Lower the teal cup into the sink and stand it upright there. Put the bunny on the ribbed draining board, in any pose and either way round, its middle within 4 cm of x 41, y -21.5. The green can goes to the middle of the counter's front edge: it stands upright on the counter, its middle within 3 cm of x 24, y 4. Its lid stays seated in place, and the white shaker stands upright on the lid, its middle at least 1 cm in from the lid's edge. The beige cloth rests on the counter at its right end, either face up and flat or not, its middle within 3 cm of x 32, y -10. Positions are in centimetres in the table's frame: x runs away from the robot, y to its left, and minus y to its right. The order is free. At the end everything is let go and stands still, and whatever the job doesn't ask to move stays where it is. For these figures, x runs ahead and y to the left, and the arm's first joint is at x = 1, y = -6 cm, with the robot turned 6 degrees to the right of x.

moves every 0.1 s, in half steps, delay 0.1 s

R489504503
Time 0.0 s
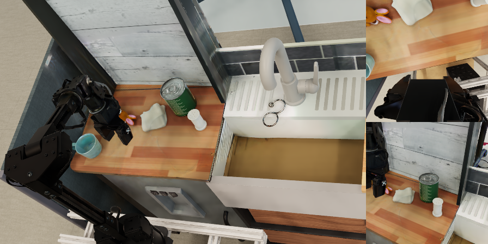C551 R387695385499598482410507544050

R475506508503500503500
R446514518515502508485
R417524527524504512485
R394534530527502517491
R386542528529500517500
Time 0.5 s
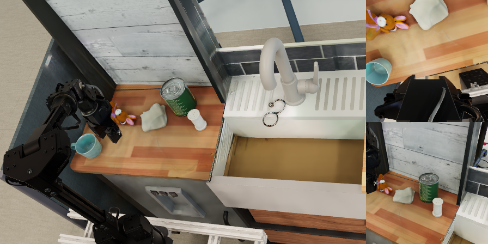C551 R375698392492600499414494551035

R401544519518496511500
R417540511507494506500
R445532507501494502500
R464524506501494502500
R479512503
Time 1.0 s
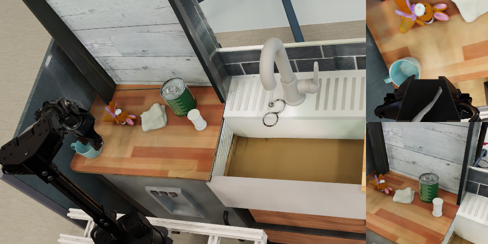C551 R361707394488599506414487549035

R485504503
R487500503
R487500503
R487500503
R492498500
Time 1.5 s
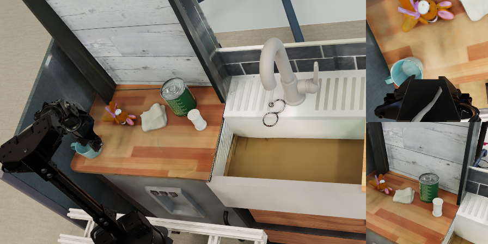C551 R359708395488599506414486549035

hold
hold
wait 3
R498510501
R497520503
R496532501
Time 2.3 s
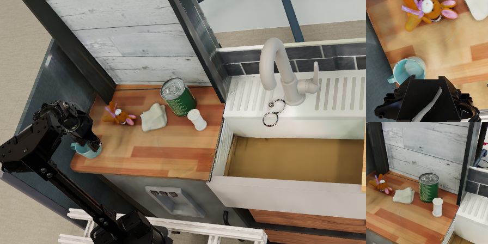C551 R359708395487599507414485549035

R496538501
R497536497
R499530496
R500516498498500500466
R503508497498500500466
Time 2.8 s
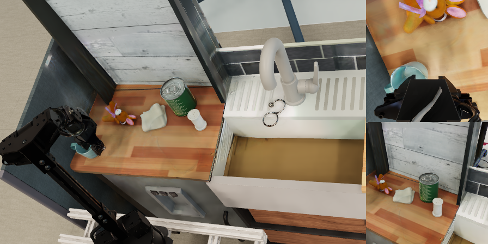C551 R357715396486599508415484550021

R503504497499498498480
R503504497
R503504495
R503504495
R503492497
R503482497
R503462497
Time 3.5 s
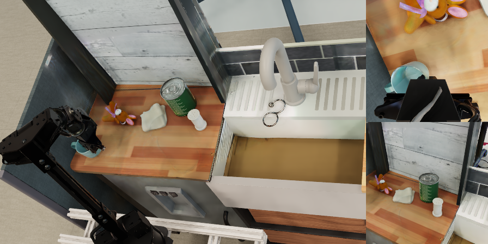C551 R357715396486599508415484550005

R503448497
R501450502
R501460506506502501496
R503476505
R501486504
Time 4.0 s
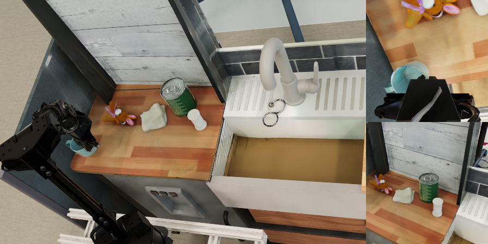C551 R357708394486599505415486551005

R501490504
R501490504
R501490504
R501490504
R501494502
R502496500
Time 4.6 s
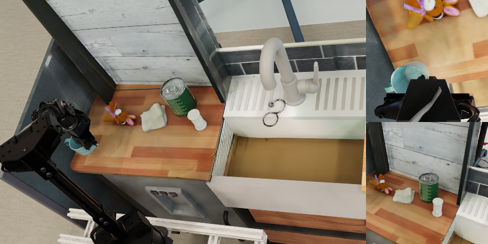C551 R357707395486599506415486550005

hold
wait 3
R513502499
R526502496
R558502491
R587502488
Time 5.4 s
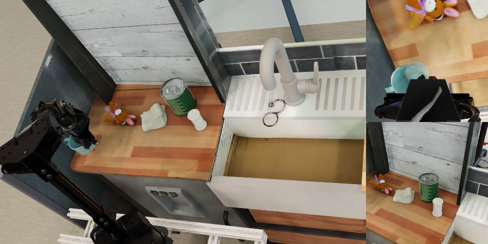C551 R360706393487599506413486547005

R621500486500506502496
R638496484501508502496
R647494478501512502496
R650494475503514503496
R649496470501516504496
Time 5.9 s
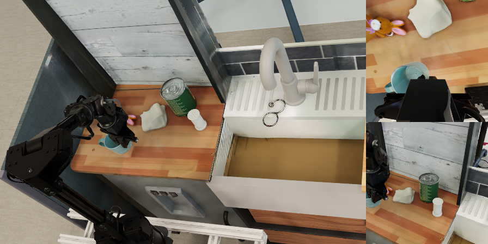C551 R387706389488599506411486543005

R650498466499516504496
R651504463500516502496
R650506460500516502496
R648514458499516504496
R648522460499516504496
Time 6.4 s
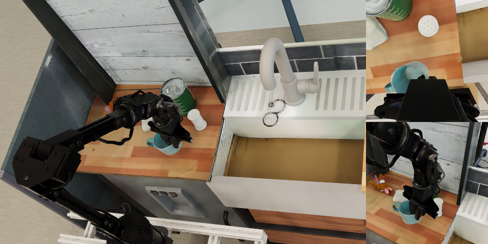C551 R420705381487599506411486543005

R644538459497516503496
R639550460499514504496
R626576465499510504496
R616594471497510503496
R585612481497508505496
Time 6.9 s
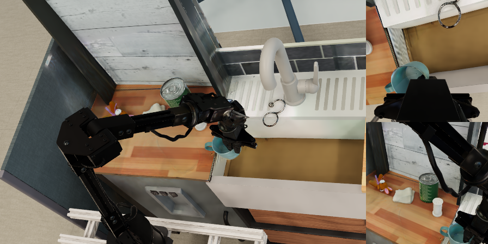C551 R454717375487599507412485546005

R559618487499506506496
R527606492499506506496
R510592492499506504496
R501564494
R501544494
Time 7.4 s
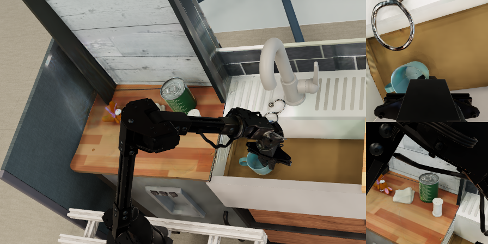C551 R462736374486599506413485547005

R503524497501502502518
R503512497502502500518
R503508497502504500513
R503508495
R501508494
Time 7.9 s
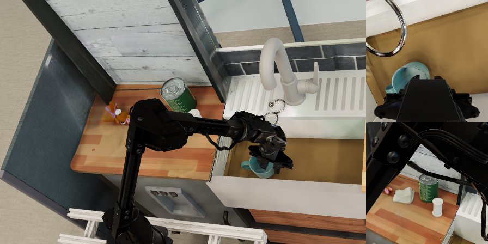C551 R462740375485599506413484547022

R501508494
R501506496
R500504498
hold
hold
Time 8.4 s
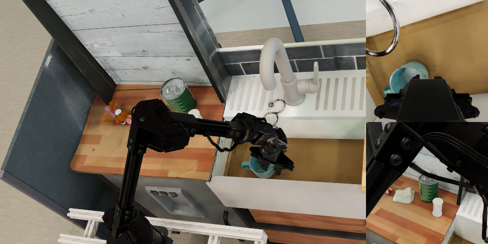C551 R462740374485599507414484548022

hold
R502488499
R502476499
R502462499
R502452499
R490444514501496496491
R474440529503496495491
R449426549506490491494
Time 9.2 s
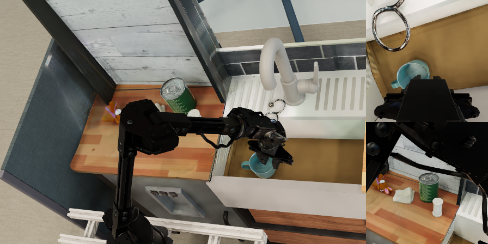C551 R462731375487599509415484550014

R430414569509482488500
R416404584512474482500
R411404587515470481500
R405408588517470481500
R405414588517470480500
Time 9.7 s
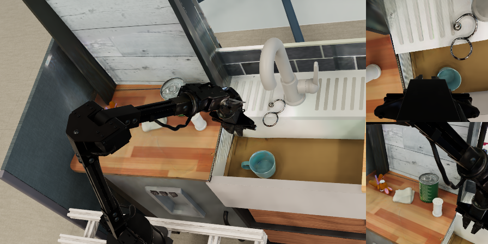C551 R448713391496598518408489538013

R401422593517472481500
R398430597514472483500
R401440593511478488500
R404446590508482492500
R420460573505486495500
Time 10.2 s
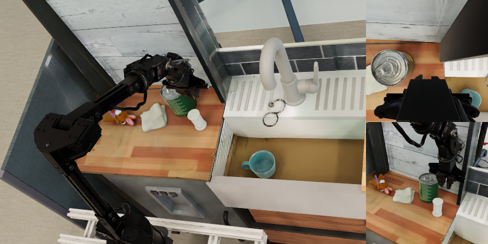C551 R428698411504596528403497525013

R432474560501490496500
R452494536497494497500
R466504523496494499500
R479504509
R487502503
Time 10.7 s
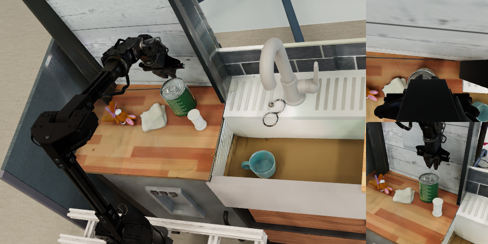C551 R418693422504595531402498520013

R490500500
R492500500
R492500500
R492498500
R494500501
R496500499
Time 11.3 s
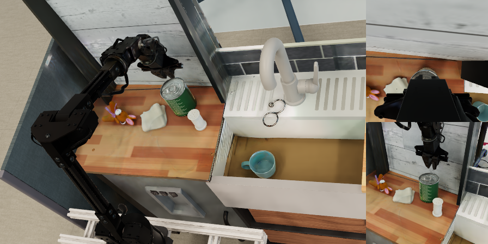C551 R417693422504595530402498520013

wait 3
R500510502
R498524501
R495544503
R495554505
R496560499
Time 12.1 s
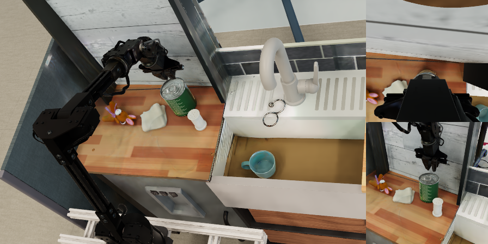C551 R416697423504595531402498519013

R499556498
R499544498
R498544493
R496540481
R495538468492500500500
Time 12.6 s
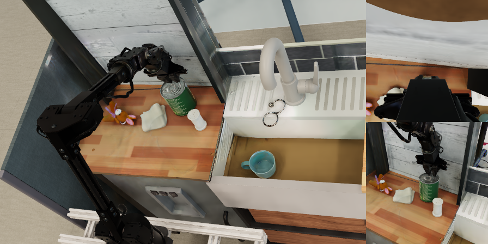C551 R417702426506593536402499519013

R492536455489500502500
R490534448489500503500
R490534454487500503500
R491534453485500503500
R491536453485500504500
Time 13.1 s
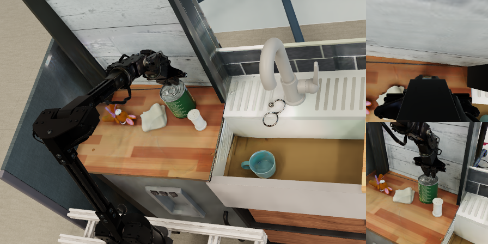C551 R416702423507591540402499519013

R491536451485500504500
R491534453485500504500
R493536453485500504500
R492536455485500503500
R492536455483500502500
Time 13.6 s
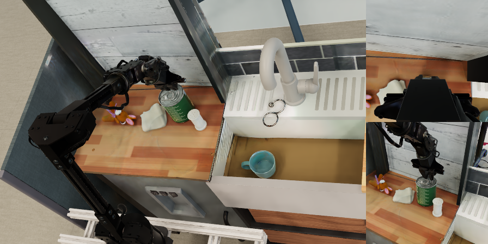C551 R415702420507591541402499519013

R493534459483500504500
R494534464483500504500
R494536466483500504500
R494536466483500504500
R500500500500500500500
hold
R498512489
R498514489
R498512489
R499512487
R498514489
R498512489
R499512487
R498514489
R498512489
R499512487
R498504489
R498492489
R498476489
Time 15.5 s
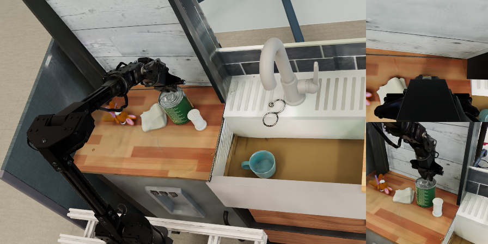C551 R415702418507592539402499519013

R499458494
R508456502498510500528
R516456512498522500528
R527468515491550504516
R539476518484574506500
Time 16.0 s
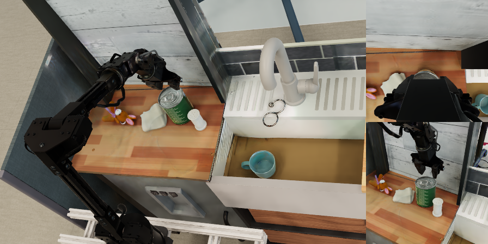C551 R417695417510595530406499533039

R541502518482574508500
R536526515483568510500
R525534506488544507500
R520528501493524504500
R515514496497512503500
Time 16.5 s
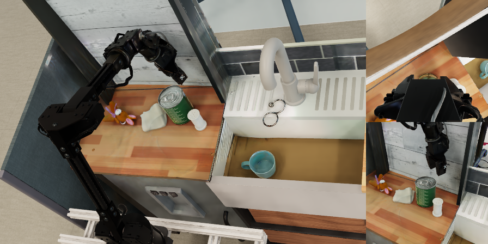C551 R421696421514598512434501575040

R513504497500506500500
R511502497
R509502498
R509500498
R511500498
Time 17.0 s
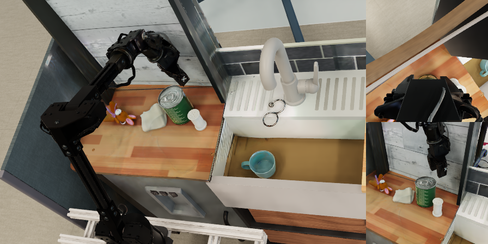C551 R422697421514598511436501577040

R509502498
R507500498
hold
hold
hold
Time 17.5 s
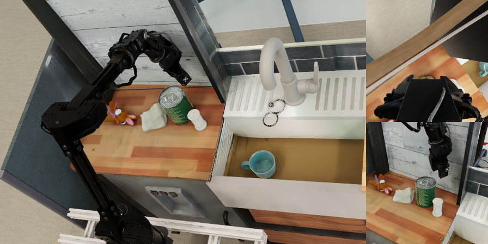C551 R423697420515598510437501578040

hold
R500510500
R502520500
R504542501
R505562497
R500560490
R497548489
R485524484
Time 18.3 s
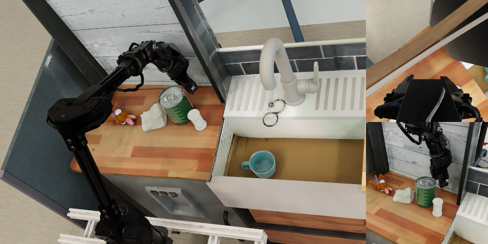C551 R424707420515598511437501578040

R477510478
R462502470
R449498463
R436496460
R431492463502494500500
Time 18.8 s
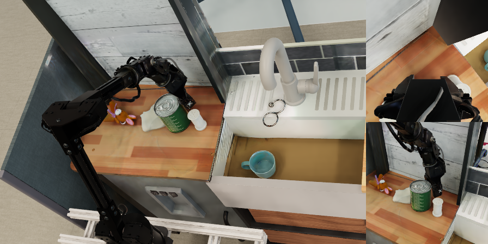C551 R420711413515598509441502580040

R431492463504494501500
R433492463502492500500
R433492461502492500500
R431492461502494500500
R433494461502494500500
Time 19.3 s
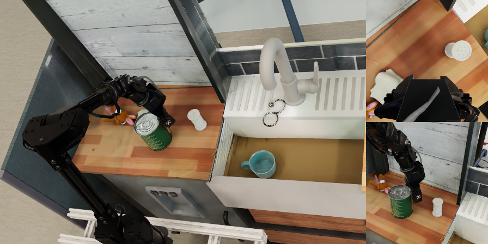C551 R407710403515598509441502581040

R437494464502492500500
R451494474502492500500
R463496483502492500500
R477496492502494500500
R486496497
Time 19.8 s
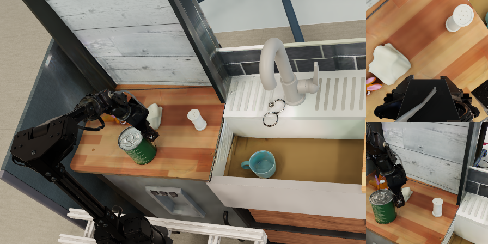C551 R398710396516598509440503580040

R488496499
R488498497
R490498498
R490498500
R492498500
R494498501
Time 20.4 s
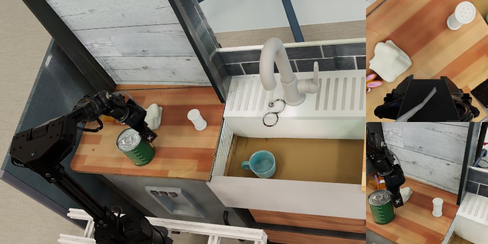C551 R397710396515598509439503579040

hold
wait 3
R507496506
R516492512
R520486521
R524484527
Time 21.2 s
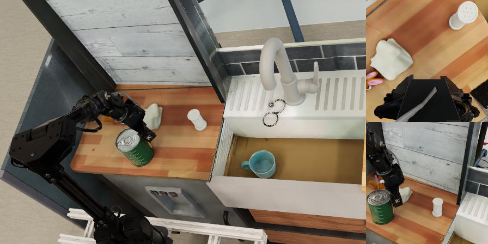C551 R396709397515598511436502577040

R510484544497518503510
R490484557494534507510
R457492566491554512506
R434496566489568518500
R414506551491566518500
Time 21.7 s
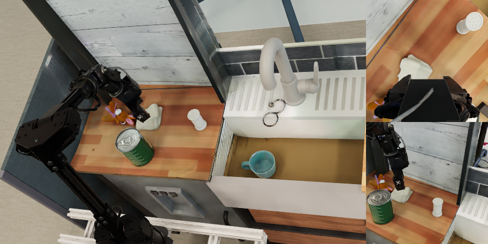C551 R394703410512599505463500593049

R408512533492560517500
R419520519493542513500
R434524517496526509500
R461524509497516505500
R480524505495508503500
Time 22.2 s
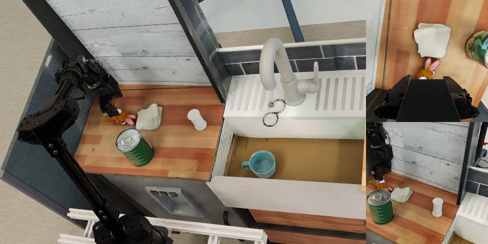C551 R376705417502600500504500600049

R493516502
R498508501
R500504502
R500504502
R500504502
R500504502
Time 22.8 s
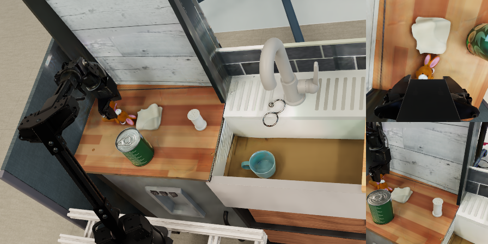C551 R374707417501600499506501600049

hold
hold
hold
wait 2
R500510500
R498518501
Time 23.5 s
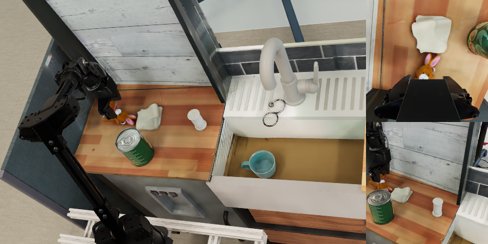C551 R374708418501600498506502600049

R498530501
R496542501
R496542499
R499540498
R499532496
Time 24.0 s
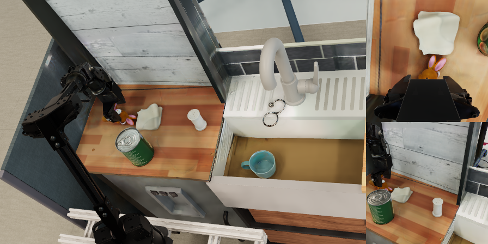C551 R373715420500600500507500600049

R499524496
R499514496500498500460
R499508496500498500460
R499504496500498500471
R499502496500498500489
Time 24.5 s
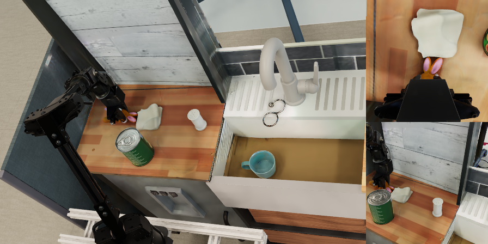C551 R373718419500600499507501600018

R499502498500498500489
R499502498500498500489
R499492498
R499480498
R499460498
R499446498
R499448504
R499462504
